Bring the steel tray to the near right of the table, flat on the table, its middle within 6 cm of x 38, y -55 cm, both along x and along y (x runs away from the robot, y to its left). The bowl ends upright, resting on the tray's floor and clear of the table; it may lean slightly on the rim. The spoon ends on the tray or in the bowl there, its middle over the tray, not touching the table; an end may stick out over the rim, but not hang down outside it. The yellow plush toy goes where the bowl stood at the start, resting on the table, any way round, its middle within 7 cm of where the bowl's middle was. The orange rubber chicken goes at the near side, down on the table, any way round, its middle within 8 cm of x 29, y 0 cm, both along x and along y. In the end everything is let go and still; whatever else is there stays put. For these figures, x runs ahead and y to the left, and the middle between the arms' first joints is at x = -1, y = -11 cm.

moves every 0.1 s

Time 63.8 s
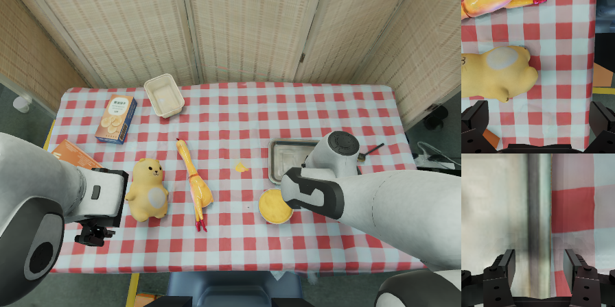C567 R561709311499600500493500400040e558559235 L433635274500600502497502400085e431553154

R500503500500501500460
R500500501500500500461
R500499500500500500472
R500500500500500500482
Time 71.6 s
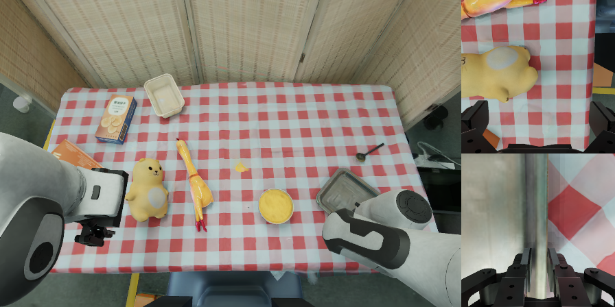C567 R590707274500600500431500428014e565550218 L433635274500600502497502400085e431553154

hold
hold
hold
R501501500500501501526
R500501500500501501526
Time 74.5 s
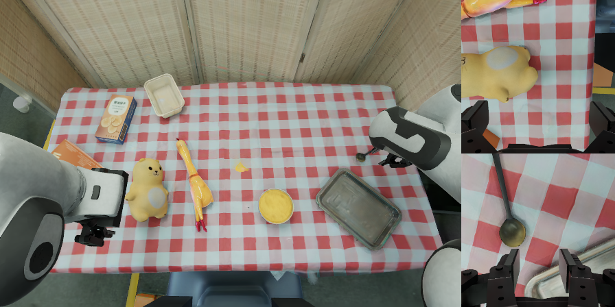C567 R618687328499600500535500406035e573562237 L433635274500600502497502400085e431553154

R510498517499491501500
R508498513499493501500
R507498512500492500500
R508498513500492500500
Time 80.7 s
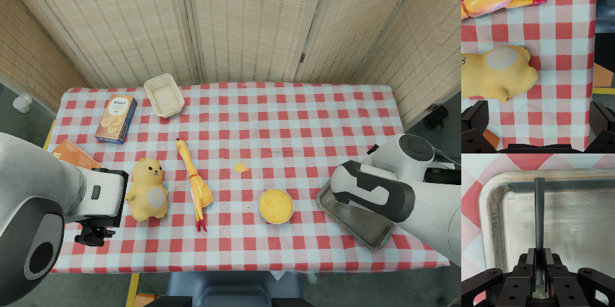C567 R593700303500600499570500428007e568554227 L433635274500600502497502400085e431553154

R494510494
R493514492
R495511495500499500493
R497505499
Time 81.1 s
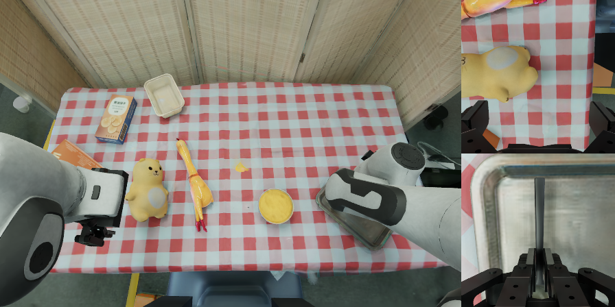C567 R591704301500600499571500429007e568555228 L433635274500600502497502400085e431553154

R499504500
R500507499
R500509499
R500508500
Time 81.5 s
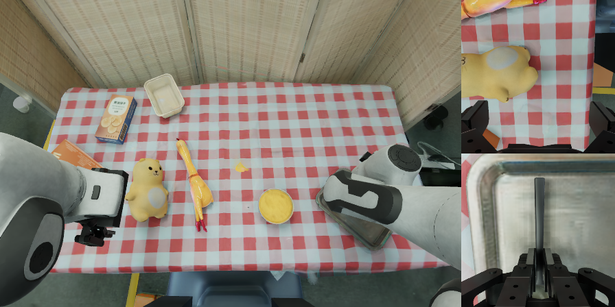C567 R591707300500600499571499430007e568556230 L433635274500600502497502400085e431553154

R500507500
R499506500
R499503501
hold
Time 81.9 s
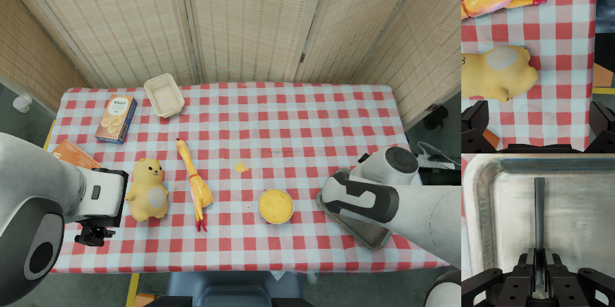C567 R591708301500600499571499430007e568557231 L433635274500600502497502400085e431553154

hold
hold
hold
R500500499500499501518
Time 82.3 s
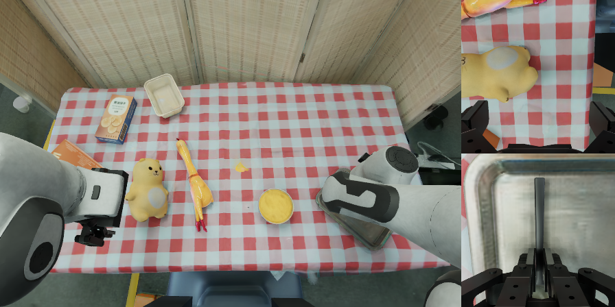C567 R591708301500600499571500430007e568557231 L433635274500600502497502400085e431553154

R500500500500499500518
R500500500500500500517
R500500500500500500508
R501486500
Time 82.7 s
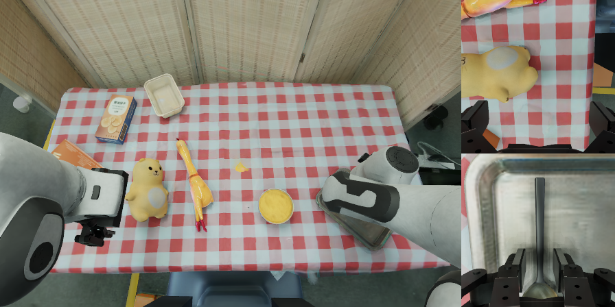C567 R591708301500600499571500430025e568556230 L433635274500600502497502400085e431553154

R501472500
R494460497
R489461493500498501500
R480471489502496502500
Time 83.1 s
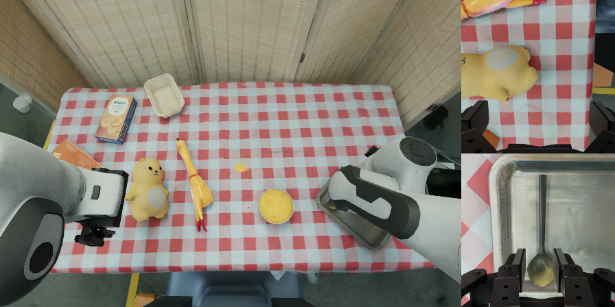C567 R588693300499600500573501431025e565550218 L433635274500600502497502400085e431553154

R476479488502495503500
R471487485502495503500
R470488486502495503500
R470488486503495503500
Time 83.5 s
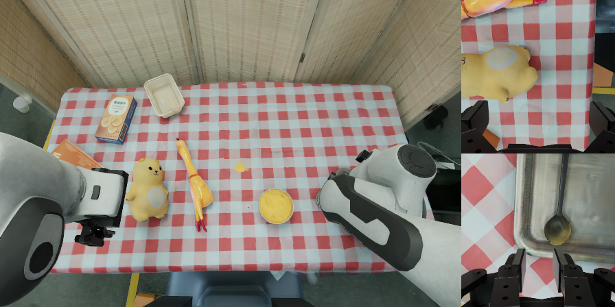C567 R576686294494600503578506437025e561547206 L433635274500600502497502400085e431553154

R470489485503495503500
R470489486503495503500
R470489486502495504500
R470488486502494504500
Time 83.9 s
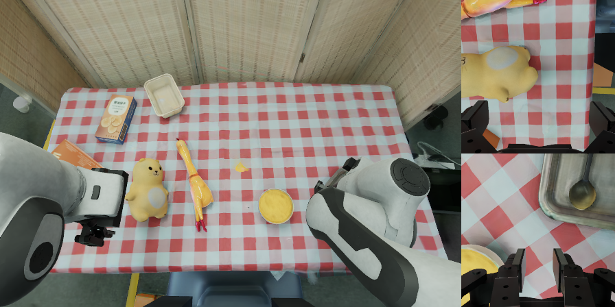C567 R564681288489599506582512444025e557545195 L433635274500600502497502400085e431553154

R473489487502495503500
R482494491502497502500
R486496493501498502500
R487496494501497502500
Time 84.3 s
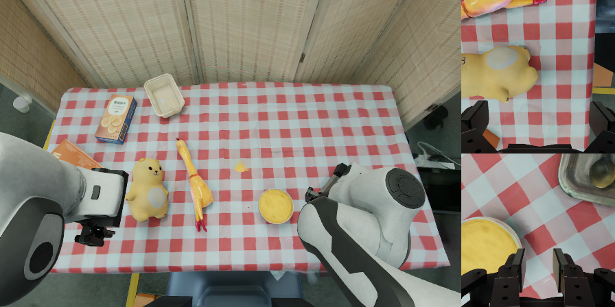C567 R556679284486599507584516448025e556545188 L433635274500600502497502400085e431553154

R485494494501497502500
R488495494
R495498497
R495498498500499501500
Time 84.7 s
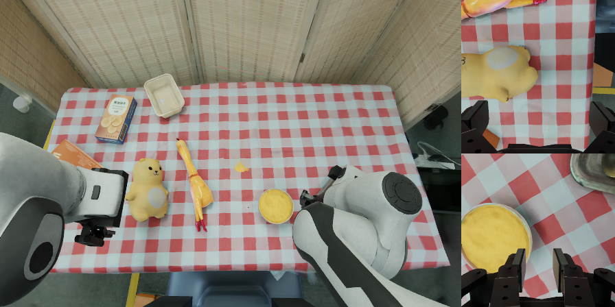C567 R552677282484598508585518450025e556545184 L433635274500600502497502400085e431553154

R494498497
R492497496501498501500
R493498496
R493498497
